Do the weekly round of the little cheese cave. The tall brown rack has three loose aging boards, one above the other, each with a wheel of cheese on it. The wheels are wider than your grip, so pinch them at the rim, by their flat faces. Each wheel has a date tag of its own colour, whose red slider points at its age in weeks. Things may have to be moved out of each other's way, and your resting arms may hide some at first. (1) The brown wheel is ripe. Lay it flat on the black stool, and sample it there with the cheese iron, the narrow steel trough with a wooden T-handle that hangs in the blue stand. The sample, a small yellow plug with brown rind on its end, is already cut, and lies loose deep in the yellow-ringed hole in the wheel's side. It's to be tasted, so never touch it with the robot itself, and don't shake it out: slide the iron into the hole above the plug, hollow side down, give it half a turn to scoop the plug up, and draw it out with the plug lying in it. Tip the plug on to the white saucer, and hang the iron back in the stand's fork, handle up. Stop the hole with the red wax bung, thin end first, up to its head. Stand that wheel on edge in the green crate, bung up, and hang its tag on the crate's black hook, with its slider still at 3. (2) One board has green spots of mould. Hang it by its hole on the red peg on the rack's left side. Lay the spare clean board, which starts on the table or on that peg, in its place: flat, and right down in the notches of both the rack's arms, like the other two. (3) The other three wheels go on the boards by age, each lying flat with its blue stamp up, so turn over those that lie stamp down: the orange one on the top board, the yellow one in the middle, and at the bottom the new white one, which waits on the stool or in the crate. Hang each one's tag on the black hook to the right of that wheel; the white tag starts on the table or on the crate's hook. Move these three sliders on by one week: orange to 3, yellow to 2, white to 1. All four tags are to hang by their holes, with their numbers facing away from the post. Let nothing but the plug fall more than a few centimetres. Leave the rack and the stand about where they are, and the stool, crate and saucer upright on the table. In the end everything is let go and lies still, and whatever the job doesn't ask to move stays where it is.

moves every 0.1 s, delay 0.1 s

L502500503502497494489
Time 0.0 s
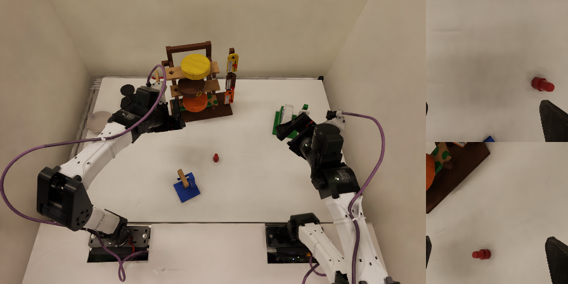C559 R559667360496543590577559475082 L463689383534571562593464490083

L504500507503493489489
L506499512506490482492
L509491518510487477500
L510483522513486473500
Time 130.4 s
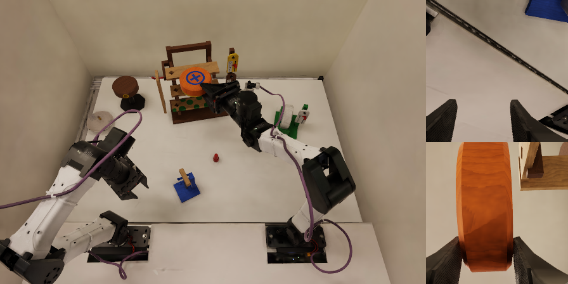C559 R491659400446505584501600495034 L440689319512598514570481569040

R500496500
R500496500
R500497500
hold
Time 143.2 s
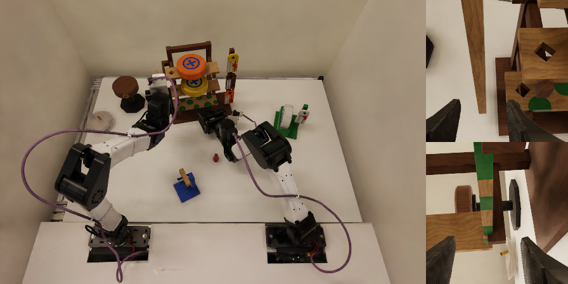C559 R486718418456510589504600491046 L449687412488526596599497513034

hold
R497501505501500501500
R494500510502501502500
R492500516503501502500
R492502517503501502500
R495504513
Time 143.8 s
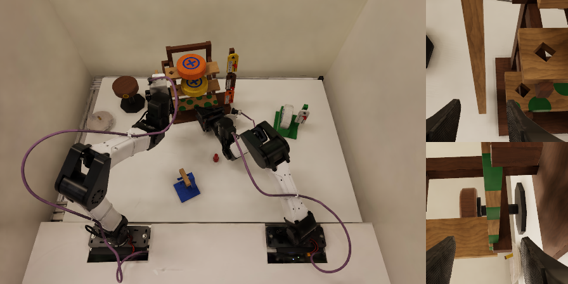C559 R484717421455507589503600494046 L449687412488526596599497513034

R496504512502501501500
R496504510
R495503510502501501500
R496504508
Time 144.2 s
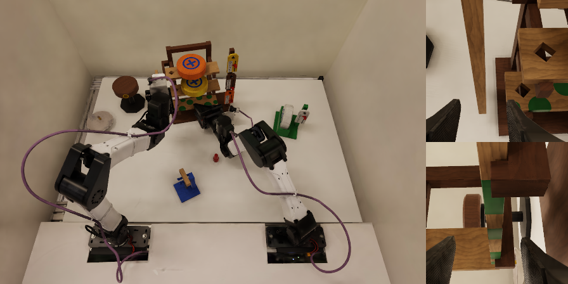C559 R482717425456503590501600497046 L449687412488526596599497513034

R497505508501501501500
R497505508
R497504509501501501500
R498504506
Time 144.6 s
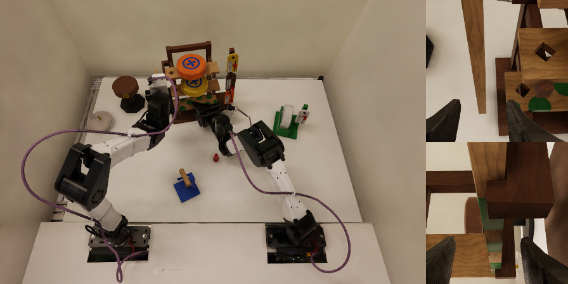C559 R481717427456501590500600498046 L449687412488526596599497513034

R500504504
R501505502
R501504502
R501504502
R501504501
R501504501
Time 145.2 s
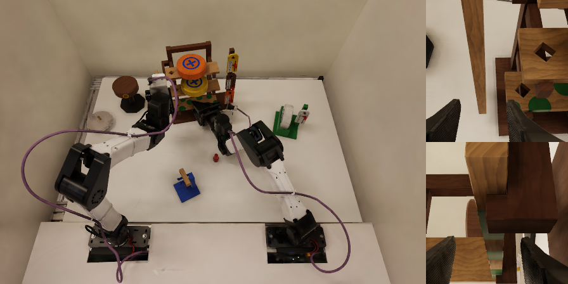C559 R481717428456501590499600499046 L449687412488526596599497513034

R501503501
R501502501
hold
hold
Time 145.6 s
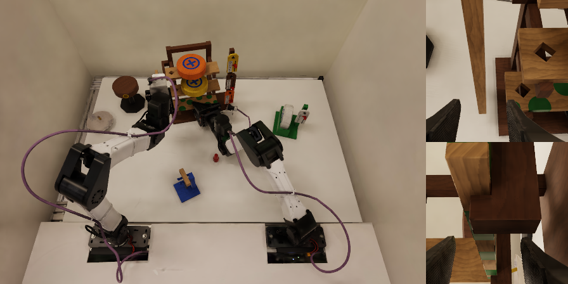C559 R481718428456501590500600499046 L449687412488526596599497513034

hold
R500499500500500501460
R500499500500500500460
R499499500500500500466
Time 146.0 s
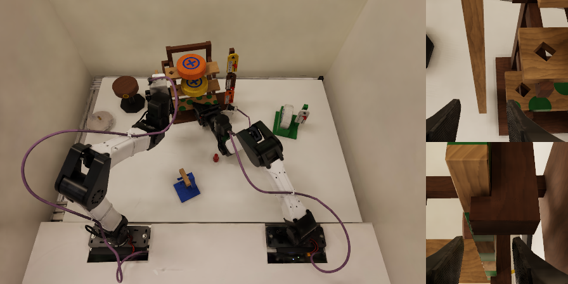C559 R481718428456501590500600499022 L449687412488526596599497513034

R500499500500500500491
R500499500500500500491
R499499500500500501491
R499495500501500501491
R500492500
R500488500502500501491
R500484500502500502491
R500485499
R500485500
R500485500
R500485499
R500485500
R500485500
R500485500
R500486499
R500486500
